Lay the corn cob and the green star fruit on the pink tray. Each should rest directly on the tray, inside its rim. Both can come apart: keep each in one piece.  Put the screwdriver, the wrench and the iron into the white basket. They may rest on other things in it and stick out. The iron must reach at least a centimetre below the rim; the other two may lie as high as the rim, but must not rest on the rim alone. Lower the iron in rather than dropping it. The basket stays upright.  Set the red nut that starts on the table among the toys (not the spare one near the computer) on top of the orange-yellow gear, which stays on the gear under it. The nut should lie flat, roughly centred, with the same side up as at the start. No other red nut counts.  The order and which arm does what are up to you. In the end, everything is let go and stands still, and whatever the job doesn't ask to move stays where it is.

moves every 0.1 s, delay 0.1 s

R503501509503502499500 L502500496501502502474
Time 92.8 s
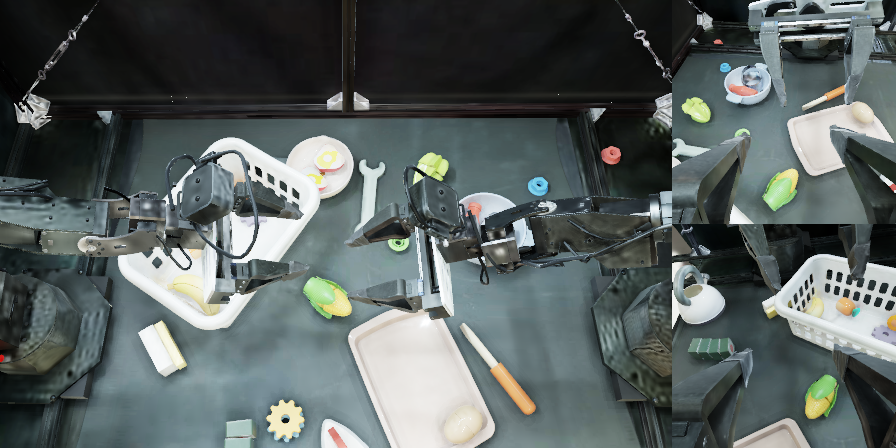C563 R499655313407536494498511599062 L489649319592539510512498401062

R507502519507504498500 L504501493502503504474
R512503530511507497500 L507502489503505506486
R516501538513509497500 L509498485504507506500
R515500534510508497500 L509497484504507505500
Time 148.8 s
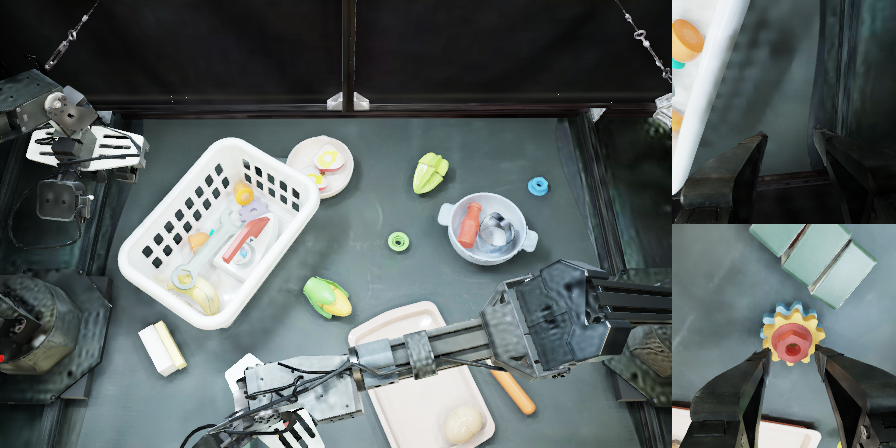C563 R479707277501600498436502577052 L416681360501600507400501508035

R499498500500500500509
R500487502
R500477504
R504466518500498501500
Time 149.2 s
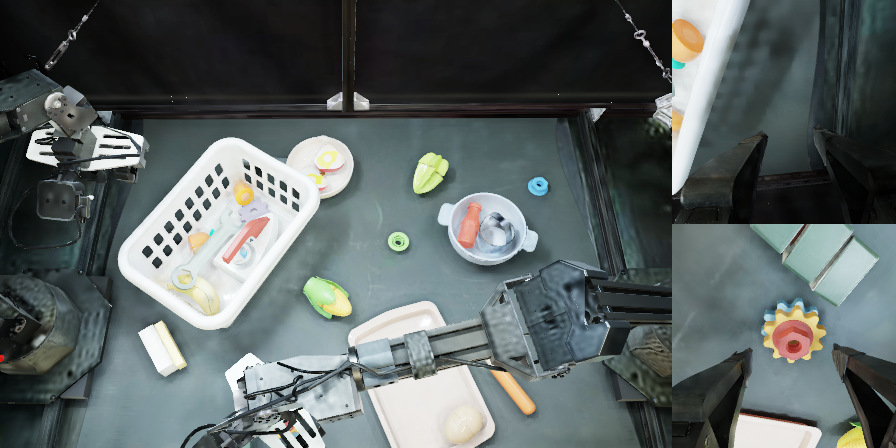C563 R480706277503600499436503577061 L416681360501600507400501508035

R507457533500497503500
R509459542500498503500
R511468543500499502500
R510479532
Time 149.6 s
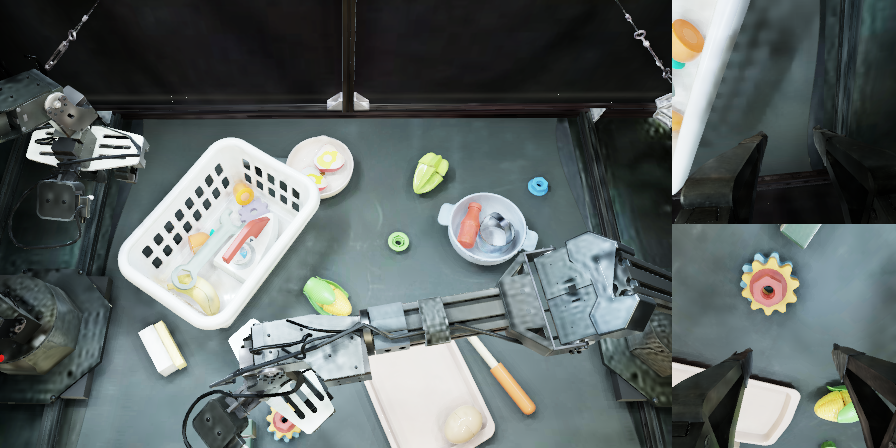C563 R483696290503600499434503575061 L416681360501600507400501508035

R512482530499498502500
R514484531499497502500
R513483529500497502500
R513485533
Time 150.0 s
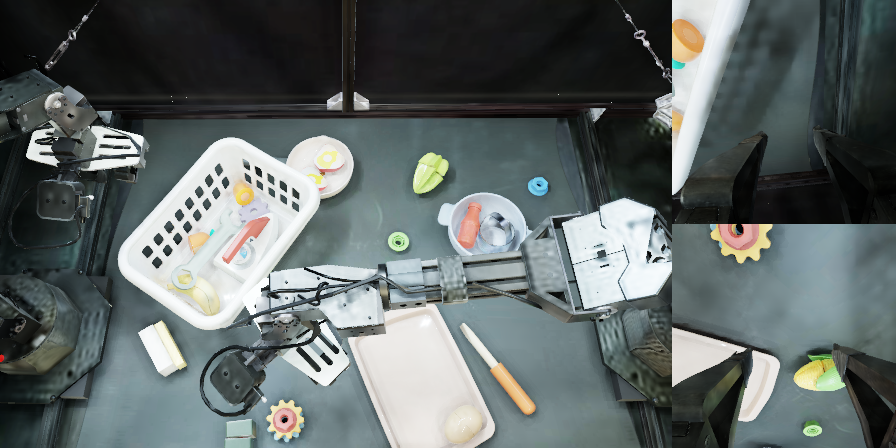C563 R487693301502600498431503573061 L416681360501600507400501508035

R515487535500498502500
R516487536500497502500
R518488537
R520490537500498501500
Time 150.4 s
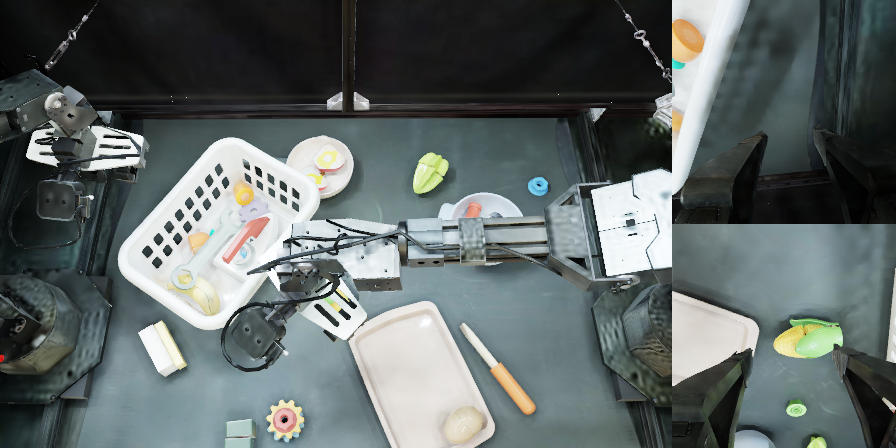C563 R493691314502600499429502570061 L416681360501600507400501508035

R520490536500498501500
R513491523
R514492523500498501500
R517493526500497501500
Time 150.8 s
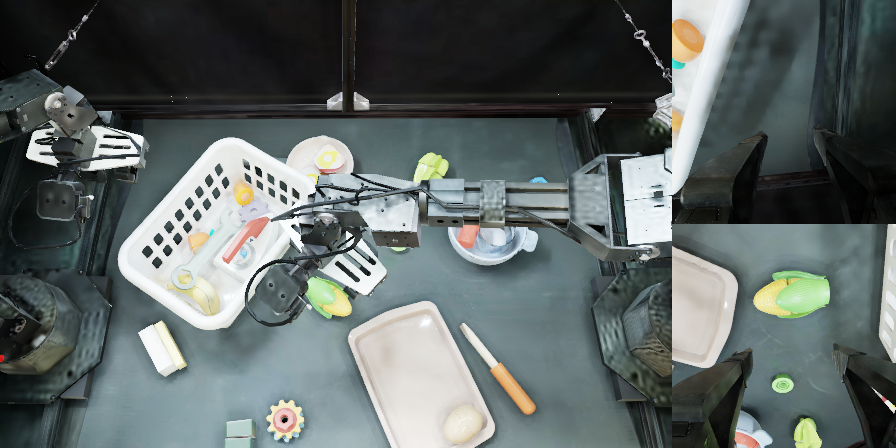C563 R498689325502600499427502569061 L416681360501600507400501508035

R520491532500497501500
R515492525
R516493525500499501500
R518493525
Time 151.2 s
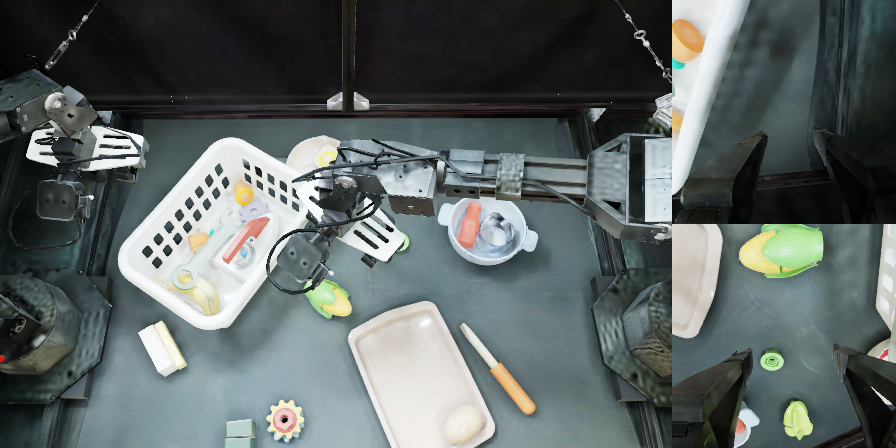C563 R504688335502600499425502566061 L416681360501600507400501508035

R522493530500497501500
R516494524
R517495523500499501500
R520495524500497501500
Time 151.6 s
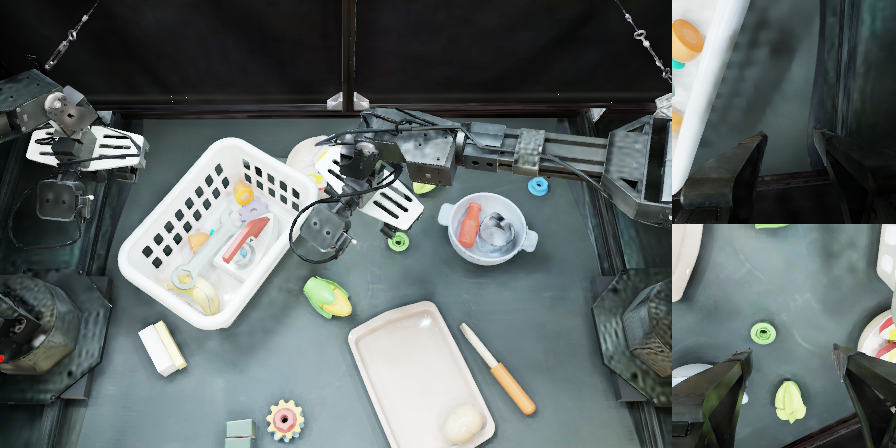C563 R510687345502600499423502564061 L416681360501600507400501508035

R524494529500497501500
R518494523
R519497522499499500500
R521498523
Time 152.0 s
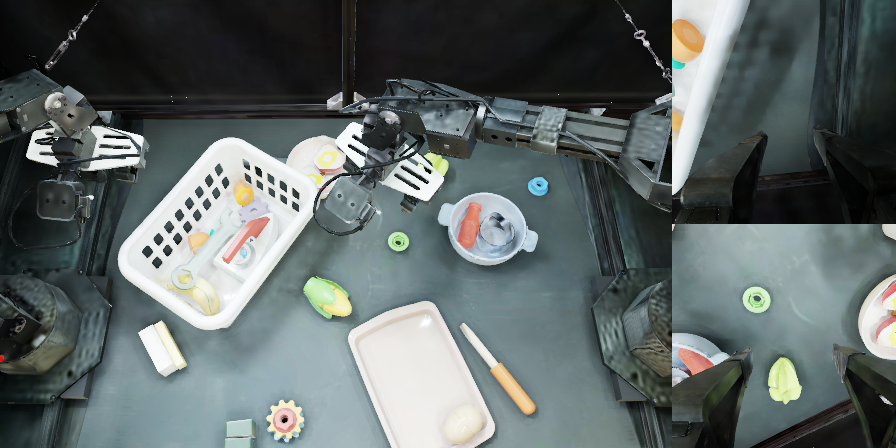C563 R517686354501600499421502562061 L416681360501600507400501508035

R525498528500497500500
R519498522
R520501520500499500500
R522504521500497500500
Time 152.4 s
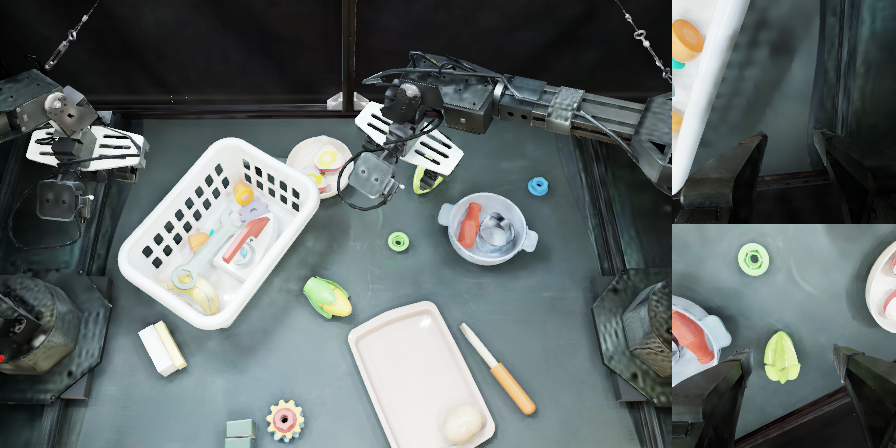C563 R524686363502600499419502559061 L416681360501600507400501508035

R524505524
R520504520
R514508513500499501500
R510512508
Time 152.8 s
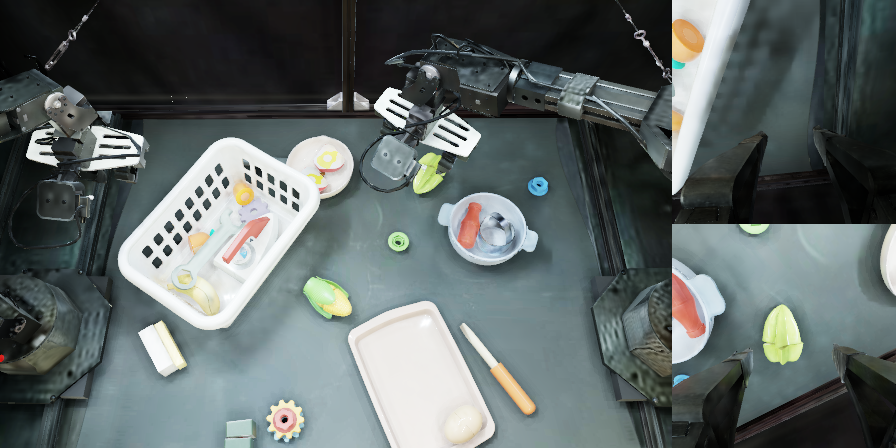C563 R531688371501600499418502558061 L416681360501600507400501508035

R508513505
R508512505
R507511503
R506511502498499499500
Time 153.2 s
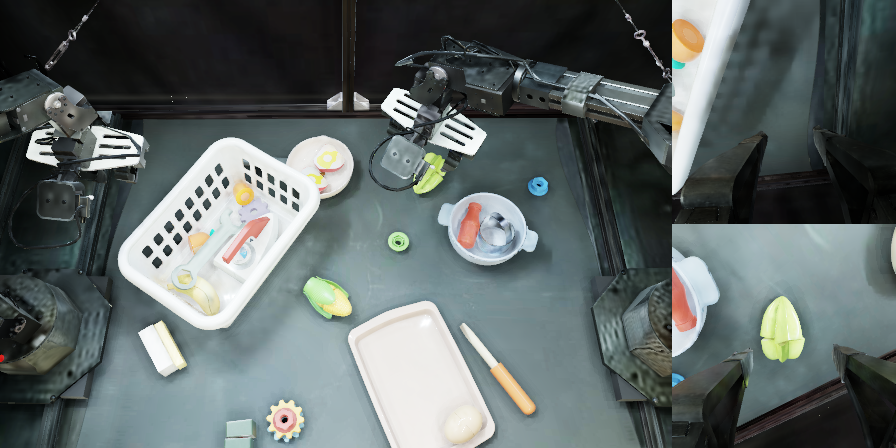C563 R533691373500600500418500557061 L416681360501600507400501508035

R505511501
R506513501
R505513501
R506513501
